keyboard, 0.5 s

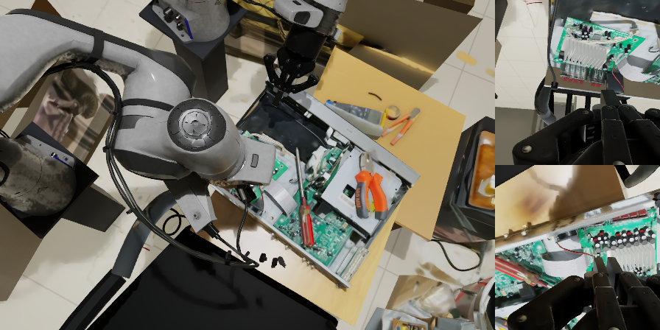R -19 791 193, 13 99 3, -55 4 84, 9. L 66 795 379, -36 70 -61, 88 5 -46, 1. Camera 959, 0 96 28, 100 0 0

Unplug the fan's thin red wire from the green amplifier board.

R> d24 f37 w24 q6 j2 x1 L> a18 f27 s23 k2 e8 l1 x1
